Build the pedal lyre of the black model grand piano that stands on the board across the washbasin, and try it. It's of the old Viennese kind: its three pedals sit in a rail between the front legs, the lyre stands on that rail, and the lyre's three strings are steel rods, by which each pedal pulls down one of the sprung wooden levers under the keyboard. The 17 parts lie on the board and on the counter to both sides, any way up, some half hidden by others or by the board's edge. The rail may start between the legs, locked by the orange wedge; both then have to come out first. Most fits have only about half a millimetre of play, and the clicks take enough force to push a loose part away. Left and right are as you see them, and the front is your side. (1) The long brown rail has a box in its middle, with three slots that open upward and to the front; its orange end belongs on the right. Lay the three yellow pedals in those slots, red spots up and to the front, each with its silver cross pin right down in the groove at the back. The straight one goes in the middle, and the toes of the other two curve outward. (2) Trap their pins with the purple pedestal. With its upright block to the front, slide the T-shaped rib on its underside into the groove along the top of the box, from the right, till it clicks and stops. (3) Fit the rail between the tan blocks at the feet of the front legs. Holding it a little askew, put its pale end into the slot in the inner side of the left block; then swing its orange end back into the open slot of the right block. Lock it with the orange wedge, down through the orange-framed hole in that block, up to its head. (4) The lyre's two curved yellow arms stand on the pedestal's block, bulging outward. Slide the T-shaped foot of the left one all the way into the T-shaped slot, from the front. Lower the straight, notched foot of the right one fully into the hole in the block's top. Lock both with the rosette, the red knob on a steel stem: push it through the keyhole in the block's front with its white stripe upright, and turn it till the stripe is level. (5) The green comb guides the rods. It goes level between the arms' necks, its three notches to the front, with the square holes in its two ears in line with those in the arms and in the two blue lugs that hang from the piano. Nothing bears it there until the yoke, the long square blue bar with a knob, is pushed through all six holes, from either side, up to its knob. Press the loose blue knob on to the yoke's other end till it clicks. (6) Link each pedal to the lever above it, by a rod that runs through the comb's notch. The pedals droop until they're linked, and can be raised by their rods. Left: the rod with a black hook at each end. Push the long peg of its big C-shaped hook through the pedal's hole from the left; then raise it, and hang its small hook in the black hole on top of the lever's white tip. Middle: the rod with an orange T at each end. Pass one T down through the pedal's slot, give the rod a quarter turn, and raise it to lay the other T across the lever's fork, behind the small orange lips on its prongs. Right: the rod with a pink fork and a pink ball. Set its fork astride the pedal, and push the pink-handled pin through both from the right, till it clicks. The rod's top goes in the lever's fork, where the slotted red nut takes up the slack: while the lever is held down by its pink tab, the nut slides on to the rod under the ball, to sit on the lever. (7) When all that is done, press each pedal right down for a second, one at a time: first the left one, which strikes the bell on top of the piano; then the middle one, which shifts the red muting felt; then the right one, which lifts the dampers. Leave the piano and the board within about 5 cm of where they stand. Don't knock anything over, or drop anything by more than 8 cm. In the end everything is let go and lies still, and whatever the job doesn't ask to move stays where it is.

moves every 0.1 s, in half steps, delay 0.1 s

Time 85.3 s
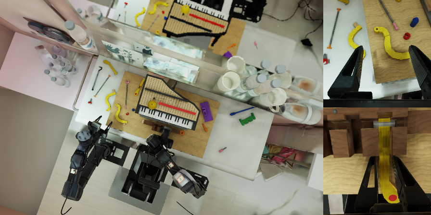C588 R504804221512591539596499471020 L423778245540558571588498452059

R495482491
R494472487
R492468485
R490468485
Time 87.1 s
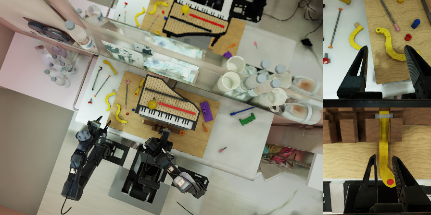C588 R502797219511591540597499475020 L422777246538558572589497455040

R481496506506474501500 L498494569484478498500
R482490504506478501500 L497494563488482499500
R483490506508478501500 L499498563488482499500
R481492506508474501500 L496500569488478499500
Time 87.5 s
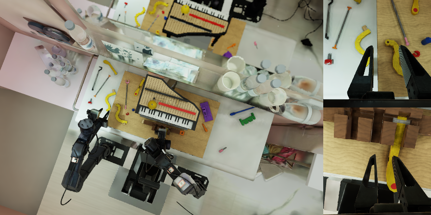C588 R499797220504590544600499491020 L422776258528565571595492469032

R482492504508476501500 L500502568488480499500
R482490504508476499500 L500510568488480499500
R482488504508474499500 L500512570490478501500
R482490504510476501500 L500514570490478501500
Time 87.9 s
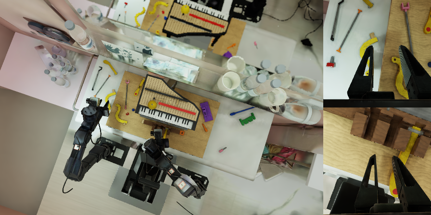C588 R495796222496587549599498512020 L421776273516570570599489488032

R484490504510478501500 L502520568490478501500
R484488502510478499500 L502524570490478501500
R482488504510478499500 L502526570490480501500
R482488502512476499500 L502530568492478503500
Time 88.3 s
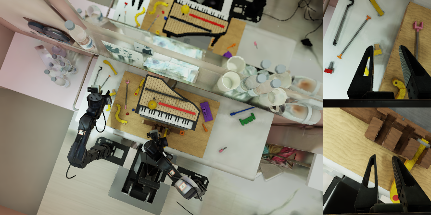C588 R492795223490585552597495526020 L421780285506574567599489503032

R484490502512476499500 L502534568492476503500
R486488500512478499500 L504540566492478503500
R492490499508488499500 L503526542494488503500
R492488499508486499500 L502530538496488502500
